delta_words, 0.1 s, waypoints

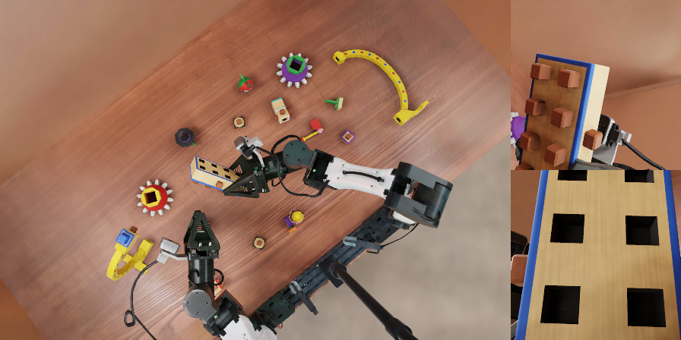R -67 1029 64, -94 4 -33, -17 80 57, 63. L -125 975 -15, -2 -5 100, 24 -97 -5, 91. Camera 1273, 0 100 9, 100 0 0

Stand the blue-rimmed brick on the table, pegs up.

R left 3 up 63 near 30 tipnear 27 ccw 12 close 41 L right 5 up 5 away 2 tipaway 1 cw 2
